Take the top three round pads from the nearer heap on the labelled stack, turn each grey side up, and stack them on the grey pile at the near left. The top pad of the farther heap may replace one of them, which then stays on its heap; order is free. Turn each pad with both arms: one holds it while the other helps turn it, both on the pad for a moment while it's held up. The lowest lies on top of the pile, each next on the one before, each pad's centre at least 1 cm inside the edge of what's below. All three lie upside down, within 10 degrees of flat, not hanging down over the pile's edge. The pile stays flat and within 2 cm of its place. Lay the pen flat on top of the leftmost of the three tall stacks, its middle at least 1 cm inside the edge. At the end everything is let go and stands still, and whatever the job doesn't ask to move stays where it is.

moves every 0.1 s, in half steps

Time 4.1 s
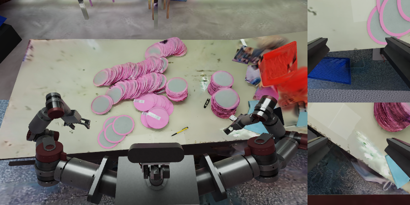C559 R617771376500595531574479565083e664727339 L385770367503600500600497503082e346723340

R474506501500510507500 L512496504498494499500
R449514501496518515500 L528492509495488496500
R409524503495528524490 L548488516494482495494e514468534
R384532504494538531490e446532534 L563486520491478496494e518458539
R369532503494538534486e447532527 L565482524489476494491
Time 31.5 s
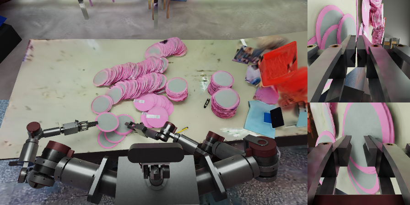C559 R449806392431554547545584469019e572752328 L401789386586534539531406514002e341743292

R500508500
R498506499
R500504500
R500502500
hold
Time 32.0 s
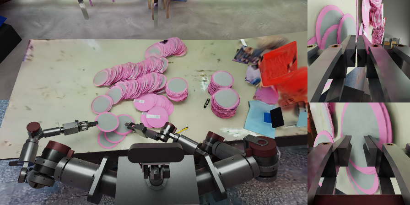C559 R449807391430554547545584469019e572752328 L401789386586534539531406514002e341743292

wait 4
R501502498
R504502498
R504500498e509500512
R504500495e507500513
R506500499
R506500499
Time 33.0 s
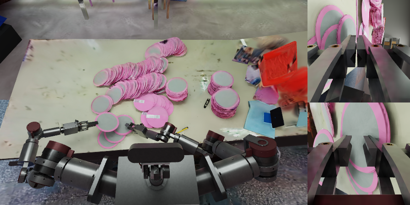C559 R450807390430554547545584469019e573752330 L401789386586534539531406514002e341743292

R504502498
R505504496
R504504498
R504504498
R504502498
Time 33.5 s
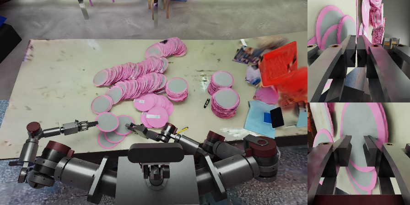C559 R450808389430554547544584469019e574753329 L401789386586534539531406514002e341743292

R504502498e509500512
R504502498e509500514
R504500501
hold
hold
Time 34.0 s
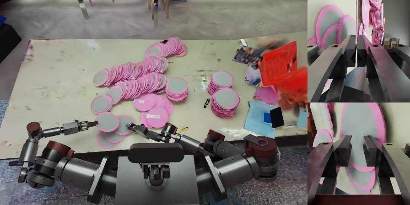C559 R451808389430554547545584470019e575753331 L401789386586534539531406514002e341743292

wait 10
R504496495
R507492490498500496500
R518492483495500494500
R523490480495500494500
R526500479494500491500
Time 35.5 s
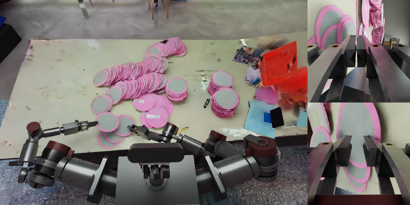C559 R454807386432558545548581467019e577754331 L401789386586534539531406514002e341743292

R527508481494500491500
R521514486496500492500
R514518491496500495500e506498512
R506514495e503496515
R504510501500500497500
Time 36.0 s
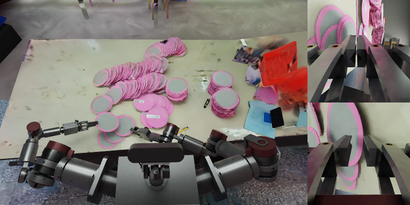C559 R459810382436564543553577464019e579754332 L401789386586534539531406514002e341743292

R499508502
R492508504
R493504502
hold
hold
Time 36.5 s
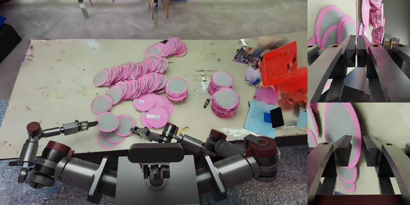C559 R459812383437565543553576463019e578754332 L401789386586534539531406514002e341743292

hold
R497502500
R496506499
R493504502
R490500503
R490500503
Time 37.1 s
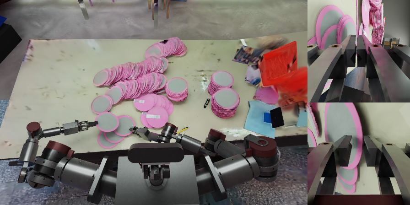C559 R457812384437564543553577463019e577753332 L401789386586534539531406514002e341743292

R490500503
R495500504
hold
hold
hold
R499500502
